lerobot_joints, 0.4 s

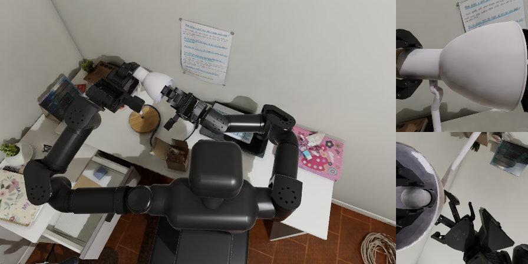R joints -81 -17 89 -110 41 34 4, 456 236 309, 47 85 26, -51 2 86, 33. L joints 79 87 102 -124 -6 1 -41, 500 319 337, 89 -33 -32, -17 40 -90, 49. Camera -164 47 1064, 47 1 -88, 3 -100 1
{"right_j1.pos": -80.6, "right_j2.pos": -17.1, "right_j3.pos": 88.5, "right_j4.pos": -110.5, "right_j5.pos": 40.7, "right_j6.pos": 34.2, "right_j7.pos": 4.2, "right_grip.pos": 32, "left_j1.pos": 78.8, "left_j2.pos": 87.2, "left_j3.pos": 101.8, "left_j4.pos": -124.1, "left_j5.pos": -5.6, "left_j6.pos": 0.5, "left_j7.pos": -41.1, "left_grip.pos": 47}

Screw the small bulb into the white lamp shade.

{"right_j1.pos": -68.2, "right_j2.pos": -15.4, "right_j3.pos": 74.0, "right_j4.pos": -111.3, "right_j5.pos": 18.8, "right_j6.pos": 28.6, "right_j7.pos": -0.7, "right_grip.pos": 19, "left_j1.pos": 78.7, "left_j2.pos": 87.5, "left_j3.pos": 101.9, "left_j4.pos": -125.2, "left_j5.pos": -5.3, "left_j6.pos": 0.4, "left_j7.pos": -41.0, "left_grip.pos": 29}
